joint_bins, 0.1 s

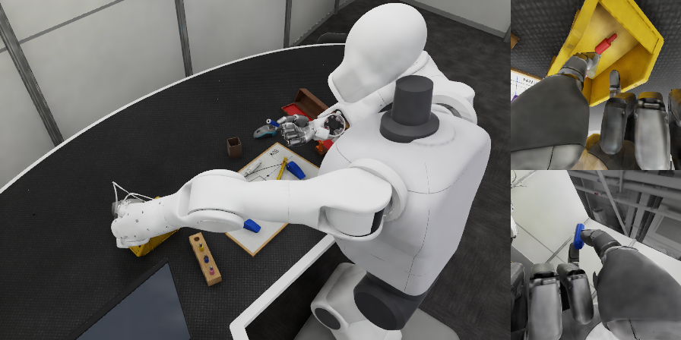R joints 79 -51 -22 94 24 24 21, 441 -59 256, 6 79 61, -49 -51 71, 12, tips -48 -86 192, -46 -105 192, -28 -79 95, -8 -80 88, 11 -87 81. L joints 97 -39 -69 41 -59 -25 25, 567 429 62, 9 -1 -100, 99 -10 9, 27, tips -49 81 190, -48 117 191, -26 85 90, -5 87 85, 13 92 75. Camera -201 729 1111, 47 -50 -73, -73 -68 0

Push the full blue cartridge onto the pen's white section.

128 128 128 128 128 128 128 0 128 128 128 128 128 128 128 128 128 128 128 128 128 128 128 128 128 128 128 128 128 128 79 128 128 128 128 128 128 128 128 128 128 128 128 128 128 128
